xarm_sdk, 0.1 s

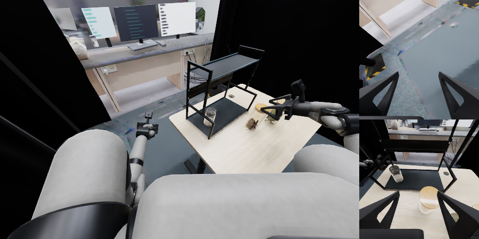R 477 -349 196, 71 58 -40, 63 -78 0, 88. L 598 286 -77, 75 15 -65, 0 -98 -22, 89. Base. Camera 62 60 536, 70 1 -71, -1 -100 -2
right.set_servo_cartesian([477.0, -349.2, 196.4, -179.8, -66.7, 38.9])
right.set_gripper_position(832)
left.set_servo_cartesian([598.1, 286.1, -77.3, -161.5, -46.8, -13.6])
left.set_gripper_position(844)
base.move(0.0, 0.0, 0.0)

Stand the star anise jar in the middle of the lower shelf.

right.set_servo_cartesian([473.8, -364.8, 188.3, -178.9, -66.3, 36.3])
right.set_gripper_position(850)
